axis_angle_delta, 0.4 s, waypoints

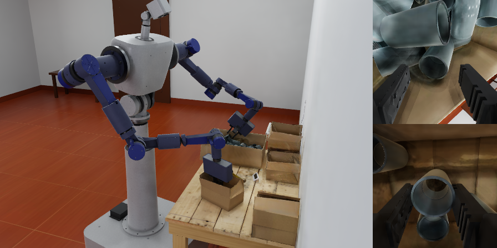R 445 12 61, 3 14 -99, 97 -24 -1, 28. L 248 568 102, -61 4 -79, -78 -17 60, 39. Base. Head 17 63. Camera 1067 -1256 893, -50 79 -34, 84 54 0

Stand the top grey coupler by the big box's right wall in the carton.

right position: 0.0 0.0 -0.6; rotation: 0.73 -0.63 -0.26 0.1; gripper: 2.4
left position: -0.1 0.2 0.0; rotation: 0.22 -0.94 -0.26 0.5; gripper: 3.9
base: 0.0 0.0 0.1
head: 0.0 -0.1
